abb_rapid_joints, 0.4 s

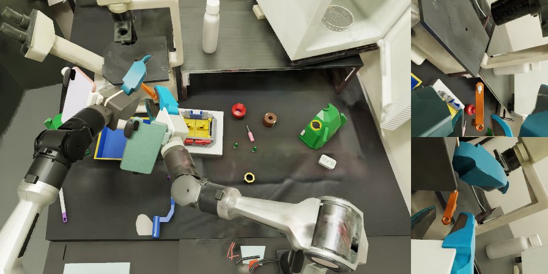R joints 63 96 -65 76 -46 16, 429 59 248, 96 25 -15, 24 -43 87, 34. L joints -15 81 -73 -12 25 81, 466 96 259, 81 -38 -45, 26 -46 85, 9. Camera -2 10 846, 45 -10 -89, -12 -99 5
T_ROB_R: MoveAbsJ [63.1,96.3,-65.2,75.6,-45.9,15.7], vmax, fine, tool0;
T_ROB_R: g_MoveTo 34.3;
T_ROB_L: MoveAbsJ [-14.8,80.6,-72.6,-12.2,24.7,81.3], vmax, fine, tool0;
T_ROB_L: g_MoveTo 9.2;

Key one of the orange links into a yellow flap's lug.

T_ROB_R: MoveAbsJ [63.0,96.3,-65.3,75.4,-46.0,15.9], vmax, fine, tool0;
T_ROB_R: g_MoveTo 0.0;
T_ROB_L: MoveAbsJ [-14.9,80.6,-72.6,-12.0,24.9,81.4], vmax, fine, tool0;
T_ROB_L: g_MoveTo 2.2;
